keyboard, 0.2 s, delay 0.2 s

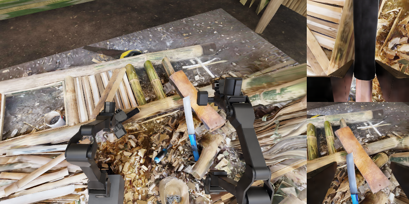R 289 621 462, 1 64 77, 100 -1 0, 86. L -211 907 457, 4 90 44, 57 34 -74, 28. Camera 1100, 1 83 56, 100 -1 0

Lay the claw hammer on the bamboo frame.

L> a5 r2 w39 q4 x28
